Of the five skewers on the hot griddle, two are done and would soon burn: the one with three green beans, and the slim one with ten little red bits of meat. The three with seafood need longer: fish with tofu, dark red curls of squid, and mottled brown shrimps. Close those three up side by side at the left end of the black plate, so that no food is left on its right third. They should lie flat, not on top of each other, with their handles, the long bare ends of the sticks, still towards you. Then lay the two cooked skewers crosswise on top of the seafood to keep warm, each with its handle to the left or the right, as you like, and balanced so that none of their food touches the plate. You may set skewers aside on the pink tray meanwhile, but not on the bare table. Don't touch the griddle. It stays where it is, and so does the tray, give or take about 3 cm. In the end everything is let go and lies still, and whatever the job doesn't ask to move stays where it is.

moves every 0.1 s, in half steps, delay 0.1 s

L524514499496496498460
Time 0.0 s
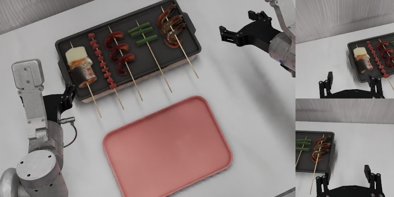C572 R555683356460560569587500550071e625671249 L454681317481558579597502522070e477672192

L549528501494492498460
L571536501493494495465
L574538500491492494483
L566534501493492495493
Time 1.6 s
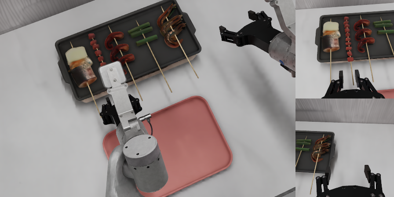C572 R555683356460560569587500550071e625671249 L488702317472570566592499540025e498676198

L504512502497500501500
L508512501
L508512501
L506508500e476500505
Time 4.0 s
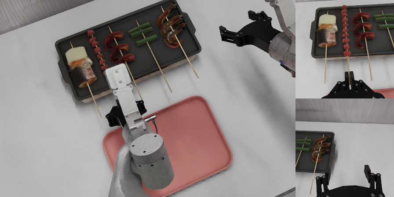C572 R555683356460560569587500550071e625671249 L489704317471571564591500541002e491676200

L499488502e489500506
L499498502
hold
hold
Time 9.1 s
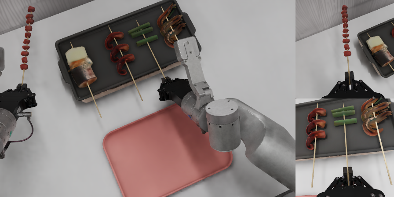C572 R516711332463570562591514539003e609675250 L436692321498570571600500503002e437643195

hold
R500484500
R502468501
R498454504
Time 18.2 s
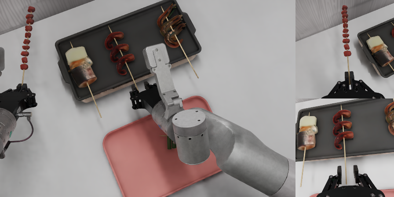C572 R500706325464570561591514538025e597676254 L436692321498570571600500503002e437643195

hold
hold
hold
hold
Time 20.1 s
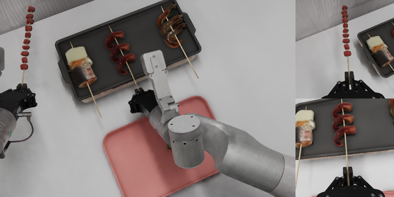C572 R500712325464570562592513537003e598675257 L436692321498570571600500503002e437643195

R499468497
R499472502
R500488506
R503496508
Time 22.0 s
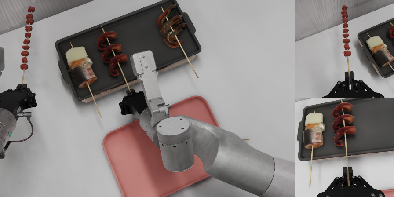C572 R493708322465570562592514537003e592675257 L436692321498570571600500503002e437643195

R478506485e491498511
R482504486502500501498e496498516
R490506492
R496514494
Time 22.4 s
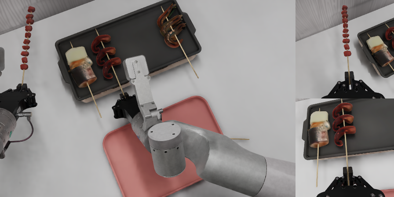C572 R491709321465570563592514536003e590674258 L436692321498570571600500503002e437643195

R497518492
R497514492
R497506492500498500514
R499504493500498500512
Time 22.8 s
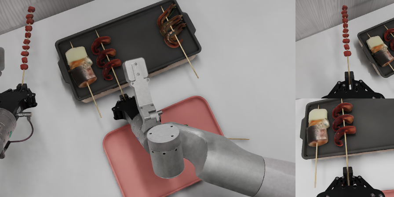C572 R490711320465570563592514536004e591674258 L436692321498570571600500503002e437643195

R497504492500498500510e504498510
R497502492e504498510
R498500495
hold
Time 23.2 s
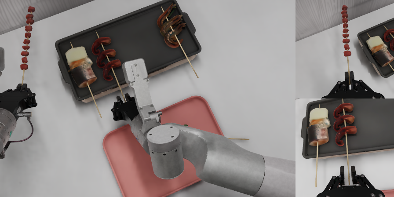C572 R490711320465570563592514536014e591674259 L436692321498570571600500503002e437643195

R500502496
hold
hold
hold
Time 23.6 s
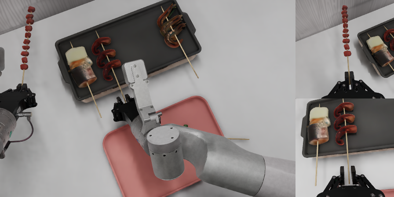C572 R490711319465570562592514537014e591674259 L436692321498570571600500503002e437643195

hold
hold
R507472505500500500511
R512444507500500500511
R537448521500498500507
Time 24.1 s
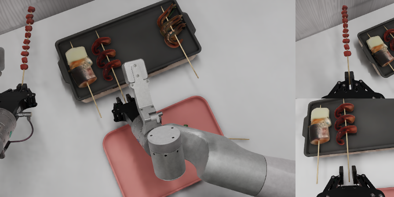C572 R491706319464570562592513537023e593674260 L436692321498570571600500503002e437643195

R558466532
R571480537500500500500
R570492535
R573500538500500500500
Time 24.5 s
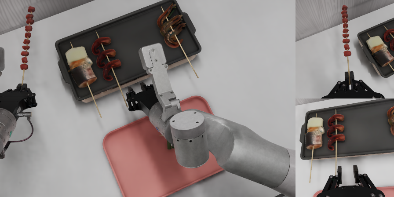C572 R502701324462570561591514539024e601674261 L436692321498570571600500503002e437643195

R576504537501498498500e559498487
R576502537e556496484
R577506533498500499500
R575504534
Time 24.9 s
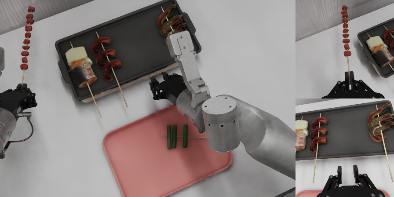C572 R515701330461570560590515542024e612673260 L436692321498570571600500503002e437643195

R572502536501500498500
R562502529
R554504526501500498500
R543502522
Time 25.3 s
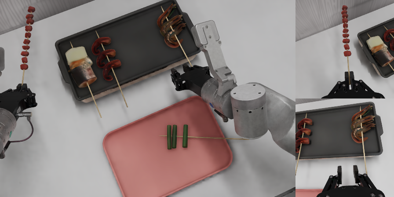C572 R526702335460570559589514543024e622671261 L436692321498570571600500503002e437643195

R532502517
R523506513500500500500
R519510512
R521510513
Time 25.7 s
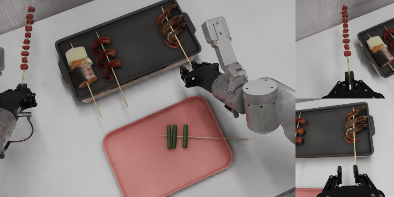C572 R530703337460570559589514544024e627669262 L436692321498570571600500503002e437643195

R519512512
R517510511
R517510511
R517510511
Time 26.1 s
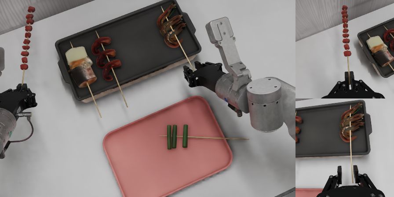C572 R532705338460570559589514544024e629668262 L436692321498570571600500503002e437643195

R513506510
R510502508
R508500507
R505500509
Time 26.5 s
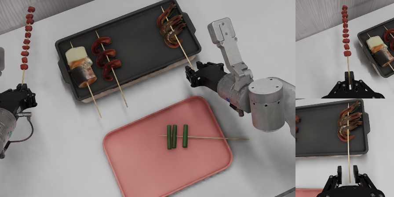C572 R533706338460570559589514544024e630668261 L436692321498570571600500503002e437643195

R505498509
R502498505
hold
hold
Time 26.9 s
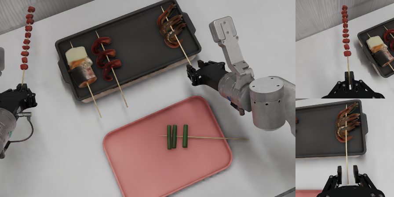C572 R534705339461570559589514543024e630668261 L436692321498570571600500503002e437643195

hold
R497514501
R495526502
R494522498
R490520492
R490522492
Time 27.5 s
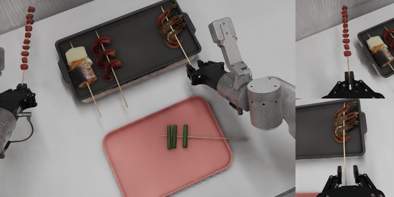C572 R534709340461570560590514542024e629668261 L436692321498570571600500503002e437643195

R490520492
R492510493500498500476
R494504493500498500476
R495504491500498500486
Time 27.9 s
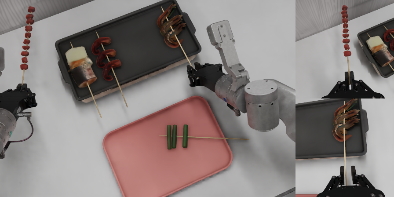C572 R533711340461570560590514542003e629668261 L436692321498570571600500503002e437643195

R497504492
R495504491
R496504494
R498486495
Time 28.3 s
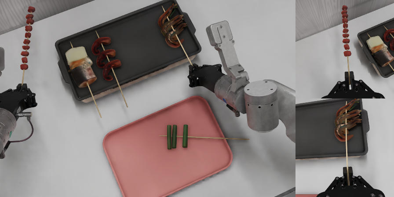C572 R533711340461569560589514543003e629668261 L436692321498570571600500503002e437643195

R500470496
R501474503
R504486510
R504492510
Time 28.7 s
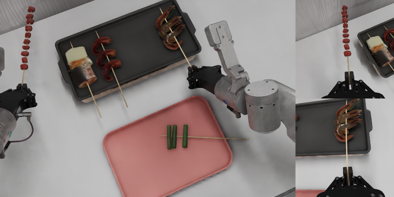C572 R532708338460570559589514544003e629668261 L436692321498570571600500503002e437643195

R504492510
R504492510
R504492510
R503494508
R503496503
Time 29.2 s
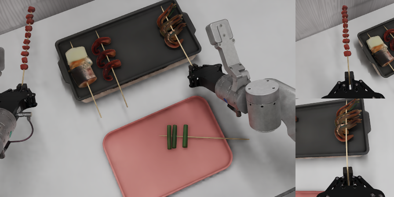C572 R533708339460570560589514543003e629668262 L436692321498570571600500503002e437643195

R501498503
hold
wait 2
R477502488
R453502477
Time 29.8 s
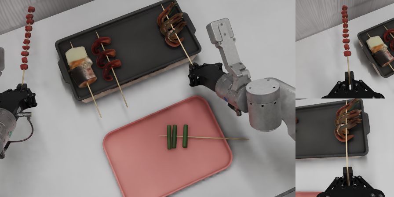C572 R532707340462570561590513542003e627669261 L436692321498570571600500503002e437643195

R430502461
R424500458
R431500463
R434500465
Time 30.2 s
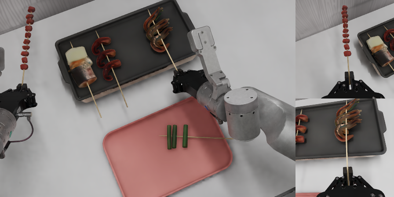C572 R520707334461570560590513542003e618672261 L436692321498570571600500503002e437643195

R440502467
R444500469
R462500476
R469502481
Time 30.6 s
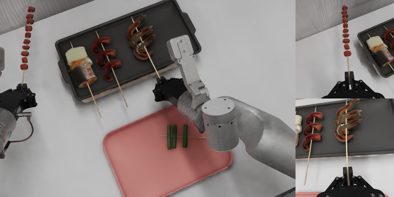C572 R511707330461570560590514542003e610674260 L436692321498570571600500503002e437643195

R473506482
R471506482e476504490
R474506483e480504490
R478506480
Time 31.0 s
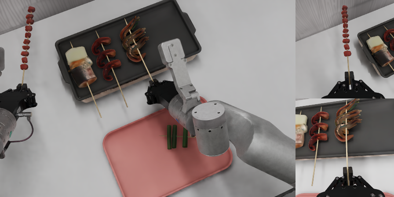C572 R507708328461570561590513542003e607674259 L436692321498570571600500503002e437643195

R485510483
R490514487
R491518490
R493516491
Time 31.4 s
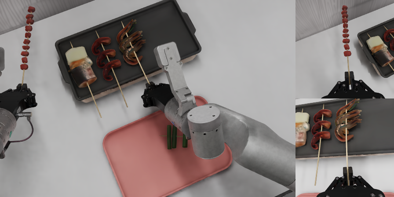C572 R506710327461570560590514542003e606675258 L436692321498570571600500503002e437643195

R494510489498498499514
R494504489500498500512
R495502491500498500510
R495502491
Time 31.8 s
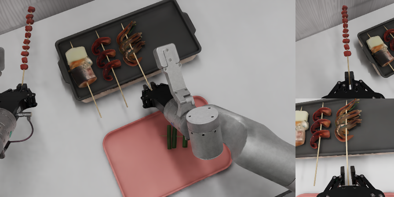C572 R506711327461570561590514542014e606675258 L436692321498570571600500503002e437643195

R496504490
R496504490
R497502492
R497502497
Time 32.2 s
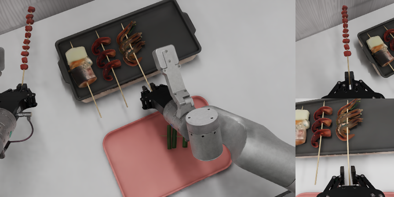C572 R505711327461570560590513542014e606675258 L436692321498570571600500503002e437643195

hold
hold
hold
hold
R507470499500498500511 L511504505500510500498
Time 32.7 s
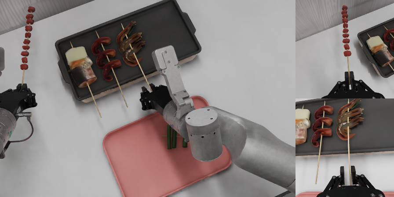C572 R505711326461570560589514543014e606675258 L436692321498570571600500503002e437642195

R515442500500496500511 L524510510500522500498
R515454506502498501507 L514506508500514500498
R538476498504488500500 L509504506500518500498
R559484483506474496500 L515504506500528500498
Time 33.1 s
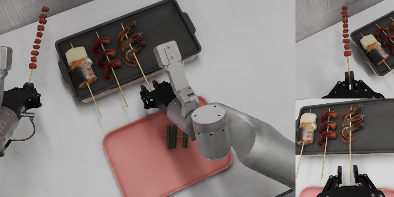C572 R507703323456569557586514549024e611674259 L441693322509570571599499489002e435641197

R558490489507480494500 L505504504499522502498
R559498487507480494500 L506502507499522502498
R563504478506474496500 L512504507500530500498
R560508485505480493500 L508502507502522501498
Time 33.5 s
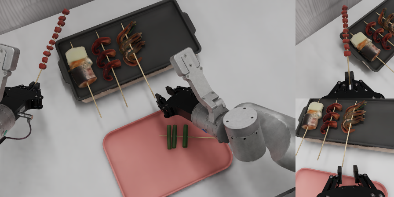C572 R517702318447568550575510565024e627668261 L444694323523570567595499469002e433638200

R562506486507480494500 L506504507502522501498
R565504479508474497500 L515506506500530500498
R562508486507480494500 L510502508500522500498
R561508484507478494500 L511500509502522501498
